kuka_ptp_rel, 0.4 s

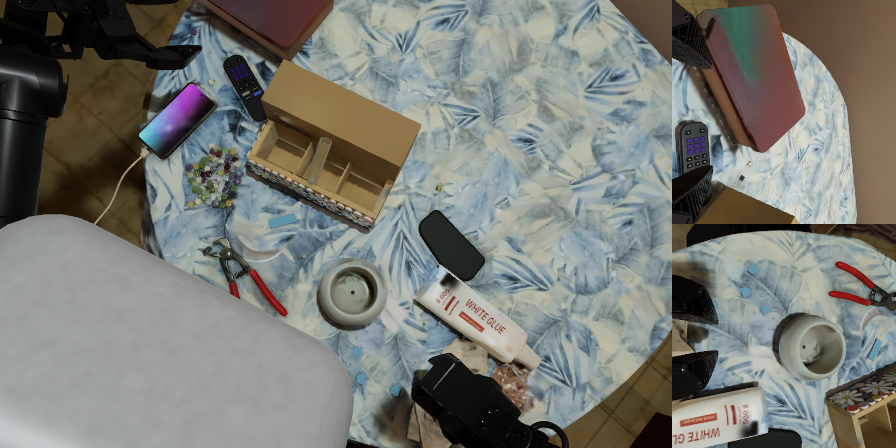R joints 29 -42 5 -142 32 34 81, 219 -189 124, 1 41 -91, 100 -1 1, 26. L joints 14 10 43 -110 -13 29 -67, 383 456 140, 77 -29 -57, -36 -93 -1, 92. Camera 187 -37 917, 13 12 -98, 67 -74 0

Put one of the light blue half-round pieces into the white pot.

R: PTP_REL {A1 -0.92, A2 -3.13, A3 11.19, A4 -0.76, A5 9.29, A6 -1.93, A7 -0.45}
R: GRIP(24.9)
